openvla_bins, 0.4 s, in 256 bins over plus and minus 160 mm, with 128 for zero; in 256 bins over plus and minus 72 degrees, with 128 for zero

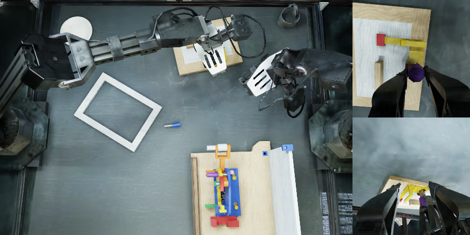R 199 -117 824, -30 2 95, -74 62 -25, 38. L 101 -172 859, 26 9 96, 35 92 -18, 22. Camera 857, 0 -20 -98

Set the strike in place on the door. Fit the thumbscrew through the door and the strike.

128 129 128 128 128 128 163 127 130 129 128 128 128 66
